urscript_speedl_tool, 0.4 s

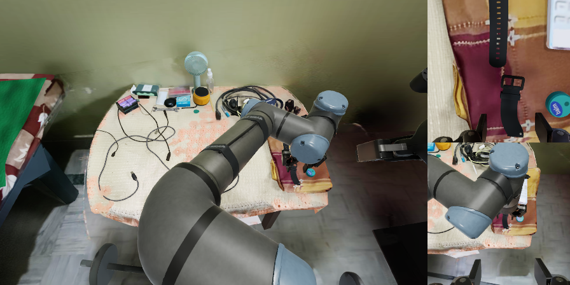R 295 340 241, -3 88 48, 100 1 6, 60. L 295 698 431, 0 100 -1, 100 0 -6, 55. Camera 762, 0 79 62, 100 0 0

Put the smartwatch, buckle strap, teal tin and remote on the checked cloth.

speedl(in_tool([0.000, 0.000, 0.000, 0.00, 0.00, 0.00]), a=5) # right
rq_move(80) # right
speedl(in_tool([0.000, 0.000, -0.058, 0.01, 0.00, 0.00]), a=5) # left
rq_move(44) # left
